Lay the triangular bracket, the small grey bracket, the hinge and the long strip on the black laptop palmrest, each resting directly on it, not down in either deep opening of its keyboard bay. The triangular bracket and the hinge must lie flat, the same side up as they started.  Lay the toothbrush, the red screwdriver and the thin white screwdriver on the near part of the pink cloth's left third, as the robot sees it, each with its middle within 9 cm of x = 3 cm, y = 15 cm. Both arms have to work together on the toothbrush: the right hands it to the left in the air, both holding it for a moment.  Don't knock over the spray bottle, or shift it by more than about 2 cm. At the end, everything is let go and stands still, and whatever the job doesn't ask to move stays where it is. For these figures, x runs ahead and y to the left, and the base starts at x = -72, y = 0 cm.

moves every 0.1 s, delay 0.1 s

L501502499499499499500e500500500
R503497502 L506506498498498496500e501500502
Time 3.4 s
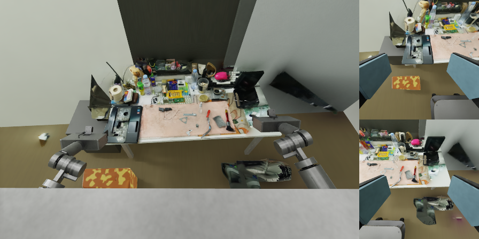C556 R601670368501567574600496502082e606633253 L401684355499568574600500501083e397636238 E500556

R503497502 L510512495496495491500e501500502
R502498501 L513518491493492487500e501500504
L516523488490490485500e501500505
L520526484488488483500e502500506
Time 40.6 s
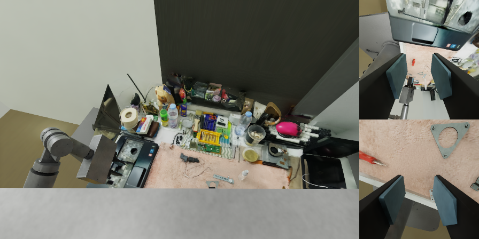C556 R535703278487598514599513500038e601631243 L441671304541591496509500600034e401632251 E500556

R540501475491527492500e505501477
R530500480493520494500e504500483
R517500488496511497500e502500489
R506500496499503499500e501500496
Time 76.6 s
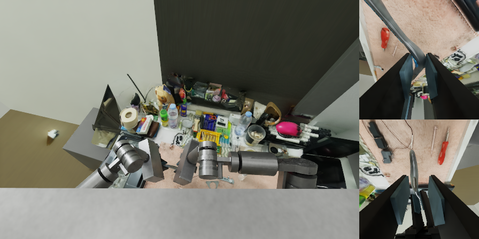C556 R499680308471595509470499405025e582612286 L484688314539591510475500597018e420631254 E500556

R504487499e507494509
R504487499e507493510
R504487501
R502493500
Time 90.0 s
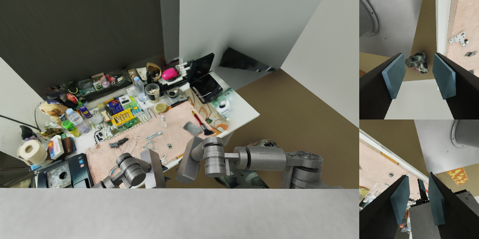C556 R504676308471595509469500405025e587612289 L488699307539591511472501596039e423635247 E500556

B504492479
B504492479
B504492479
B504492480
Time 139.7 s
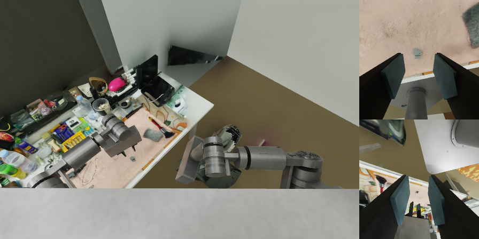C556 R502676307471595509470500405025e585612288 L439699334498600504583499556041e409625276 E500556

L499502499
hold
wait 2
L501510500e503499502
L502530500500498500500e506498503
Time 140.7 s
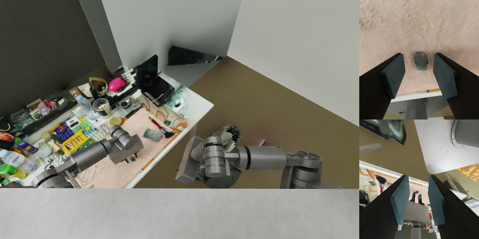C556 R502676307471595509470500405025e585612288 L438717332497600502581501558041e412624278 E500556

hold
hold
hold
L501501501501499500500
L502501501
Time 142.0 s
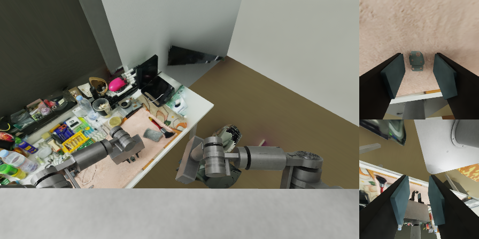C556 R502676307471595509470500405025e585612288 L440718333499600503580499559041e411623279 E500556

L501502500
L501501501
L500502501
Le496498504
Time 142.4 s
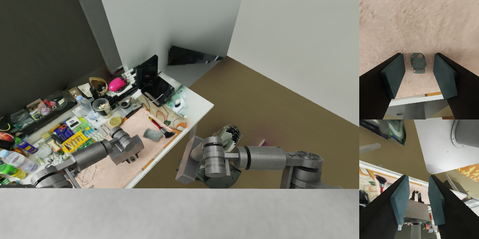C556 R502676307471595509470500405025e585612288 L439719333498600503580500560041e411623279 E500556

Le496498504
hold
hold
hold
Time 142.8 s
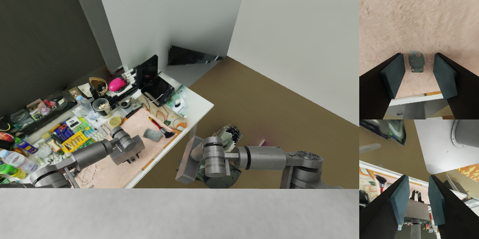C556 R502676307471595509470500405025e585612288 L440719333499600503581500559041e411623280 E500556

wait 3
L500501500
L500502500
hold
L500501500500500500495
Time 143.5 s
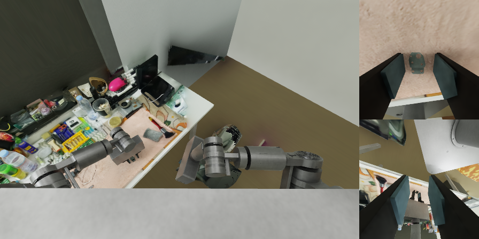C556 R502676307471595509470500405025e585612288 L440719333498600503580499560041e411623280 E500556

L500501500500500500495
L500501500500500500493
L500501500500500500493
L500500500500500500493
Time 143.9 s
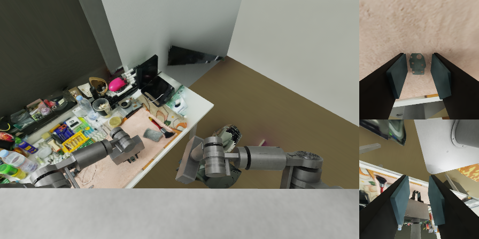C556 R502676307471595509470500405025e585612288 L439719333498600503580500560034e411623280 E500556

L500500500500500500493
L500501500500500500493
L500501500500500500493
L500500500500500500493
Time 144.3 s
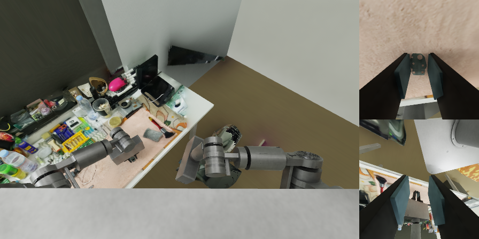C556 R502676307471595509470500405025e585612288 L439719333498600503580500560023e411623280 E500556

L500500500500500500493
L500500500500500500493
L500500500500500500495
L500501500500500500495
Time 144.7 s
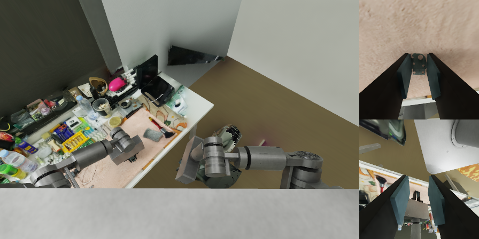C556 R502676307471595509470500405025e585612288 L439719333498600503580500560021e411623280 E500556

L500497500500500500506
L500494500
L500494500
L500494499
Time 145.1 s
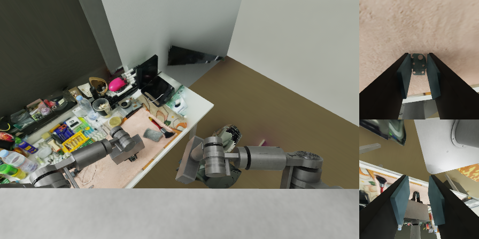C556 R502676307471595509470500405025e585612288 L440718333499600503580499560021e410623280 E500556

L500492500e492499503
L500492500e491498504
L499496501
hold
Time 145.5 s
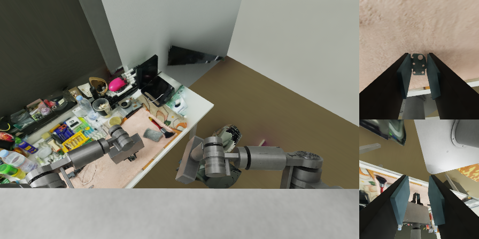C556 R502676307471595509470500405025e585612288 L440715333499600503580499560021e407623280 E500556

hold
hold
L501495500e500500500
L504480500e499501499
L506465500e498502498
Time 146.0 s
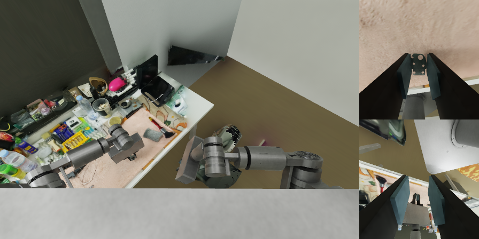C556 R502676307471595509470500405025e585612288 L440712333498600503580500559021e407623280 E500556

L504456500e497501498
L500453499e497501498
L498460498e498501498
L498475498e499501499
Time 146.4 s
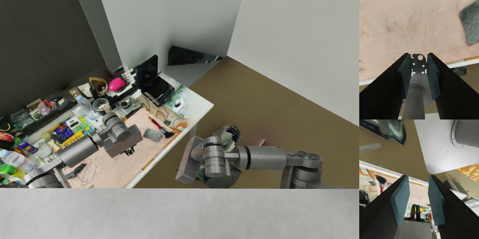C556 R502676307471595509470500405025e585612288 L441693332498600503580500559021e405623279 E500556

L499491499e500500500
hold
hold
hold
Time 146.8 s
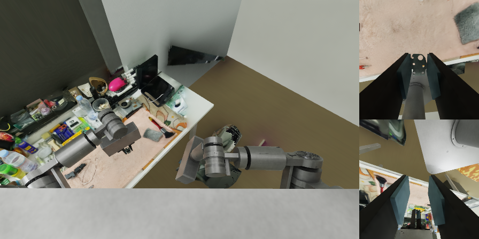C556 R502676307471595509470500405025e585612288 L441689332498600503580500560021e405624278 E500556

hold
L501501499e502501500
L505503495499501497500e503504495
L509505490498502492500e504508487
L511507487498501489500e506512479
L511508483498500487500e507514473
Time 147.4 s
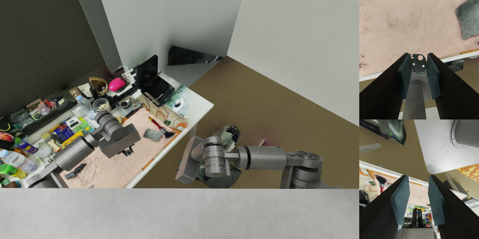C556 R502676307471595509470500405025e585612288 L442690329506600501581495558021e406626274 E500556

L508510480499500486500e508515466
L502512478500498486500e510515460
L494513475501496487500e512514455
L484515471503495489500e513512450
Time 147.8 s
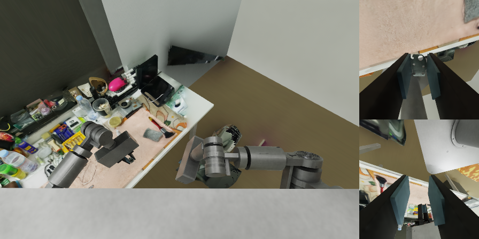C556 R502676307471595509470500405025e585612288 L444694321527596501578478559021e410632258 E500556

L472518465503494492500e514508447
L461520458503492495500e515504446
L452521450503491499500e516499445
L445520439501492504500e517495446
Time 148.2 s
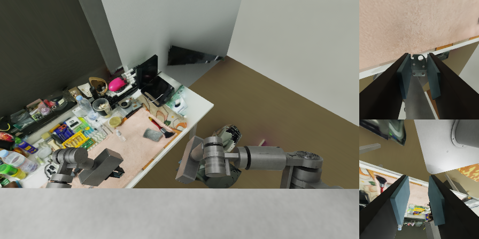C556 R502676307471595509470500405025e585612288 L433701308536593509570466563021e415635239 E500556

L439516431500492508500e518490448
L437511423499493511500e518487451
L439505418496495512500e517484455
L443499418494497513500e515483461
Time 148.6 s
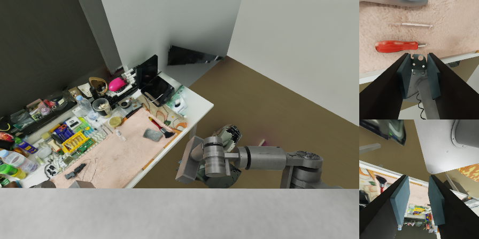C556 R502676307471595509470500405025e585612288 L407707280525596515566472569021e423631216 E500556

L448492422494498514500e515482466
L457487429494499513500e514483471
L466486440494500510500e511485478
L476488455495500507500e507490485
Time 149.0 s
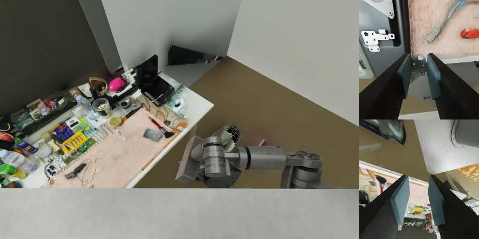C556 R502676307471595509470500405025e585612288 L384704247504600508568492573021e429624201 E500556

L487493475497500504500e505494492
L496498490e502498497
L499500498
hold
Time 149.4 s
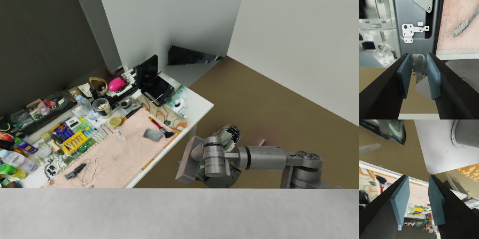C556 R502676307471595509470500405025e585612288 L377701234497600502568500573021e430621196 E500556

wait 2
L498507499e495499494
L497524498500500501500e481496480
L500535492e470492471
L504527488e475492476
L502511492e489497491
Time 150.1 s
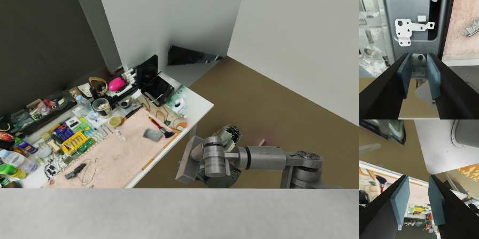C556 R502676307471595509470500405025e585612288 L377710233496600504568500573021e423619189 E500556

L500502497
hold
hold
hold
L500501500500500499514
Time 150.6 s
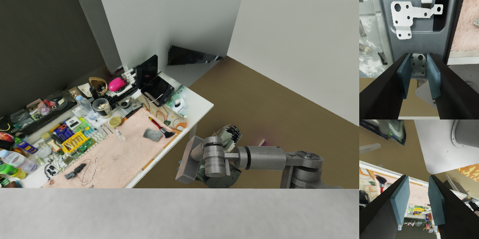C556 R502676307471595509470500405025e585612288 L378712232497600503569500573021e421618187 E500556

L500501500500500499511
hold
hold
hold
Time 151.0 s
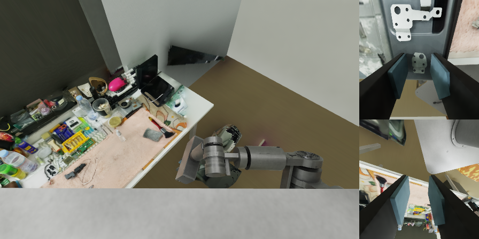C556 R502676307471595509470500405025e585612288 L377712232497600503569499573032e421618187 E500556

hold
L501496500
L501491500
L501488500
L500487500e489493488
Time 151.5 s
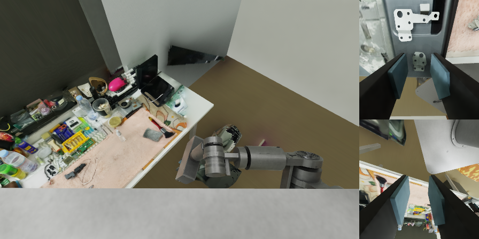C556 R502676307471595509470500405025e585612288 L377710232497600503569500573032e420617186 E500556

L500487500e486492486
L499487498
L500487500
L500488500
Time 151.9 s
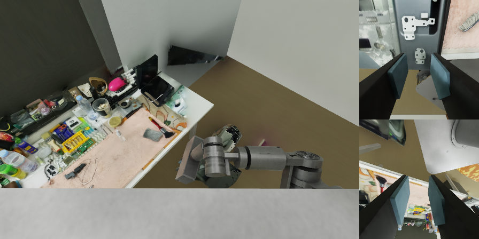C556 R502676307471595509470500405025e585612288 L377704231497600503569500573032e418615182 E500556

L500488501
L502487504
L502487504
L500485500
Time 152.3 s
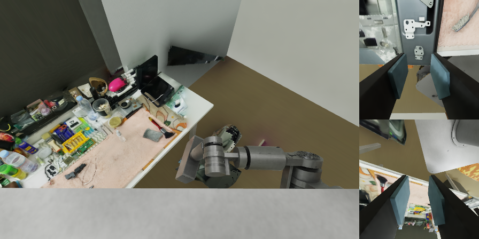C555 R502677311470595509468500405025e585612291 L377700236498600503570500572032e432620202 E500556

L500485500
R500502500 L500486500
R500504500 L500492500
R500505500 L500497500
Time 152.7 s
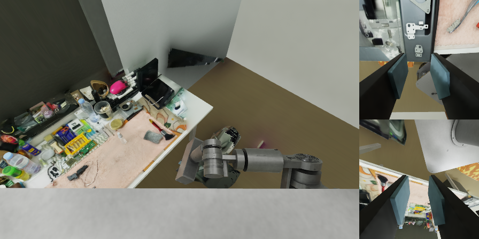C556 R507680310470595509470499405025e591612289 L384699232498600503568500573032e440620199 E500556

R500505500
R500505500
R500504500
hold
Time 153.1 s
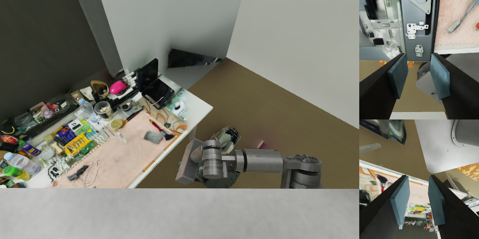C556 R507681310470595509470499405025e590613289 L383699232498600503568500573032e440620199 E500556

hold
hold
hold
hold
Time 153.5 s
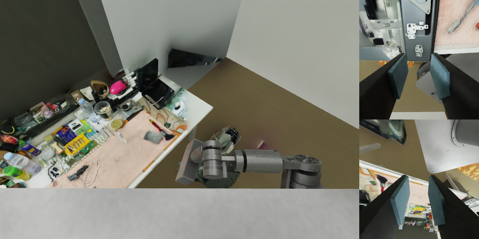C556 R507682310470595509470499405025e590613289 L384699232498600503568500573032e440620199 E500556

hold
hold
hold
hold
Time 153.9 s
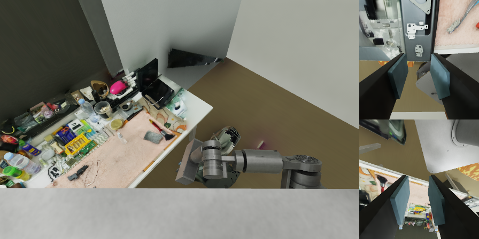C556 R507682310470595509470499405025e590613289 L384699232498600503568500573032e440620199 E500556

hold
hold
hold
hold
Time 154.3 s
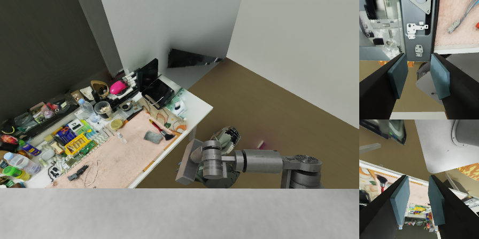C556 R507682310470595509470499405025e590613289 L384699232498600503568500573032e440620199 E500556

done
